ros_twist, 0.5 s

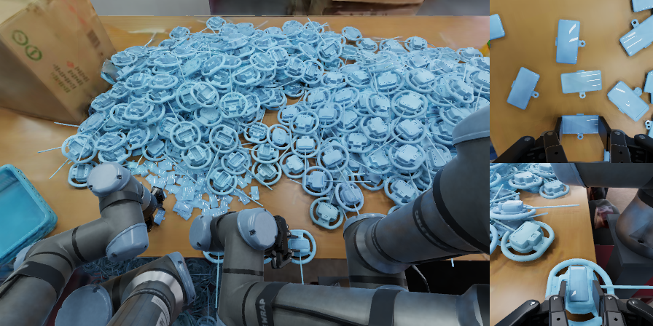R 165 -154 45, 2 -77 -64, -100 -2 0, 35. L 253 270 11, 0 0 -100, 96 -26 0, 48. Camera 60 -13 762, 46 0 -89, 0 -100 0

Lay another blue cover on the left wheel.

right_twist: {linear: {x: 0.000, y: 0.000, z: 0.000}, angular: {x: 0.00, y: 0.00, z: 0.00}}
right_gripper: {position: 0.036}
left_twist: {linear: {x: 0.000, y: -0.001, z: 0.040}, angular: {x: 0.00, y: 0.00, z: 0.00}}
left_gripper: {position: 0.048}
